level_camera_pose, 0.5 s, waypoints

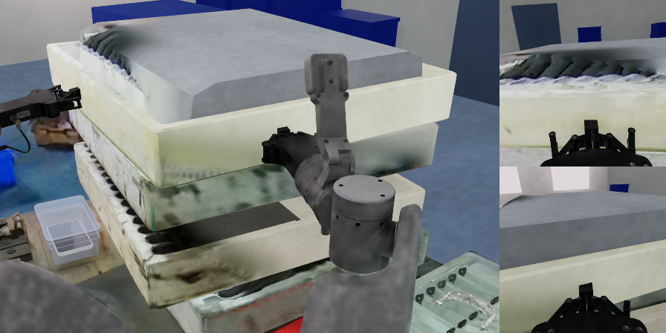R 48 282 725, -25 0 97, 97 -1 25, 0. L -291 284 913, 79 -10 60, 60 0 -80, 0. Camera 703, 0 42 91, 100 -1 0
R512571431475500597597499525000 L427571478579490560560500420000

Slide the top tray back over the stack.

R509571436478500597597500522000 L426571485581490558558500419000
